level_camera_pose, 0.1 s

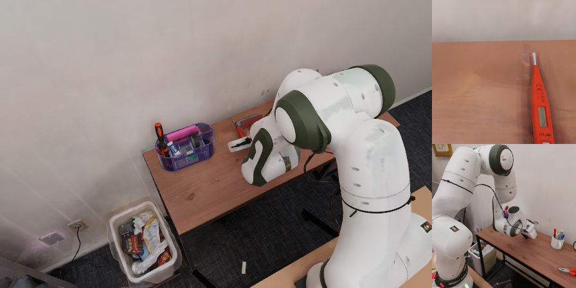R 121 1009 647, -20 87 46, 92 0 39, 17. Camera 1031, 0 85 53, 100 0 0
R530752412480587546592500539017

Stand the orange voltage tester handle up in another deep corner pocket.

R530743411480588543594505534000
